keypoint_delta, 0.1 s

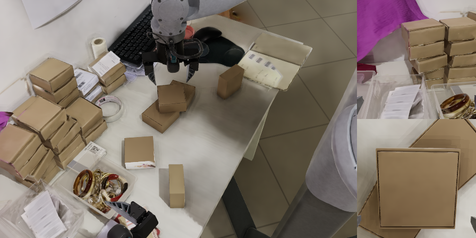R -18 655 656, -1 100 0, -99 -1 -12, 82. L -148 575 226, -73 30 61, 64 0 77, 83. Camera 762, 0 78 62, 100 0 0

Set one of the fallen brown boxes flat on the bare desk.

R501501503505501499496500498 L500500500500500500501500500
